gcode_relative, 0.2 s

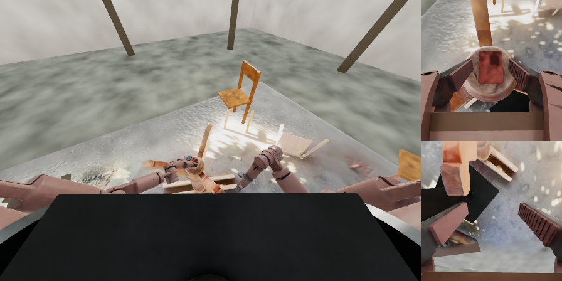R 260 -199 912, 0 0 -100, 62 -78 0, 81. L 493 133 777, 49 -29 -82, -51 -86 0, 64. Base. Camera 61 -1 1657, 59 -1 -81, 0 -100 0

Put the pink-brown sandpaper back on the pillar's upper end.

T1 G91 G1 X0.0 Y0.0 Z0.0 A0.0 B0.0 C0.0 S81.4
T2 G91 G1 X0.0 Y0.0 Z0.0 A0.0 B0.0 C0.0 S66.0
